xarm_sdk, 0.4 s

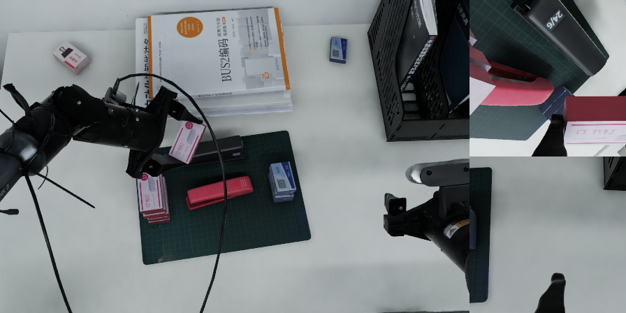R 200 -287 175, 61 4 -79, 6 -100 0, 74. L 321 58 141, 17 -60 -78, 74 -45 50, 68. Camera -3 -10 854, 38 -2 -93, -3 -100 0
right.set_servo_cartesian([199.6, -287.1, 175.1, 179.7, -37.7, 3.9])
right.set_gripper_position(623)
left.set_servo_cartesian([320.6, 57.7, 140.8, 147.2, 21.4, 45.6])
left.set_gripper_position(572)

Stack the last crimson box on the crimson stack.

right.set_servo_cartesian([199.5, -287.3, 175.1, 179.7, -37.7, 3.9])
right.set_gripper_position(613)
left.set_servo_cartesian([290.0, 85.3, 137.0, 160.5, 29.2, 65.9])
left.set_gripper_position(522)
